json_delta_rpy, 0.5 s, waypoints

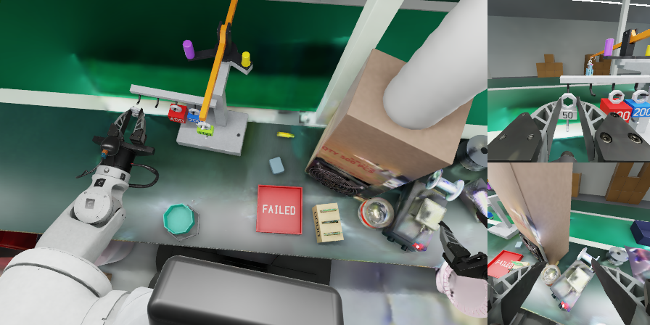R 259 -411 254, 77 29 -57, 37 -93 2, 82. L 395 342 169, 100 1 -7, 1 -100 0, 27. Camera 107 6 907, 27 5 -96, 20 -98 0

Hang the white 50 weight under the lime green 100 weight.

{"left": {"position": {"x": -50.9, "y": -102.0, "z": 20.0}, "rotation": {"roll": 0.0, "pitch": -0.3, "yaw": 0.1}, "grip": 0.00}}
